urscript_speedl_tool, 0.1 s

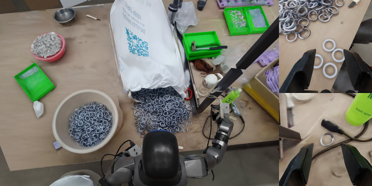R 432 1035 307, 5 76 64, 100 1 -9, 43. L -21 1036 95, 59 69 43, 54 6 -84, 44. Camera 1084, -2 92 39, 100 2 0

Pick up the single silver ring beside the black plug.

speedl(in_tool([-0.004, 0.003, -0.002, 0.00, 0.00, 0.00]), a=5) # right
rq_move(123) # right
speedl(in_tool([-0.021, 0.020, -0.003, -0.01, -0.01, -0.10]), a=5) # left
rq_move(118) # left
